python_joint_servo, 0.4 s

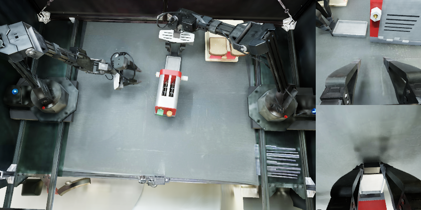R joints -37 40 -16 10 72 57, 252 -49 17, -19 1 -98, -11 -99 1, 30. L joints 31 9 62 35 -45 -12, 114 103 55, 3 -88 -48, -100 -4 1, 41. Camera -277 1 1035, 26 2 -97, 4 -100 -1
right.servo_j([-0.643, 0.695, -0.284, 0.183, 1.257, 0.997])
right.gripper.move(0.030)
left.servo_j([0.534, 0.153, 1.075, 0.615, -0.777, -0.217])
left.gripper.move(0.041)

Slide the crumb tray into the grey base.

right.servo_j([-0.636, 0.684, -0.275, 0.185, 1.251, 1.009])
right.gripper.move(0.000)
left.gripper.move(0.042)
